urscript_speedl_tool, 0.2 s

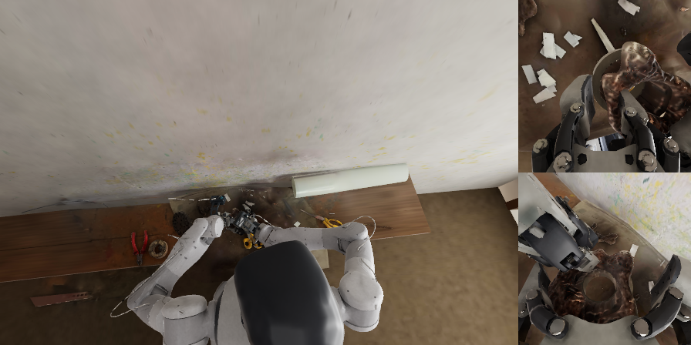R -141 1217 310, -81 29 52, 53 -3 85, 125. L -169 1244 304, 22 90 37, 97 -23 -2, 25. Camera 1395, -2 91 40, 100 2 0

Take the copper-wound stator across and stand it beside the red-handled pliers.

speedl(in_tool([0.007, 0.003, -0.110, 0.00, 0.00, 0.00]), a=5) # right
rq_move(1) # right
speedl(in_tool([0.016, -0.020, -0.016, 0.00, 0.00, 0.00]), a=5) # left
rq_move(255) # left
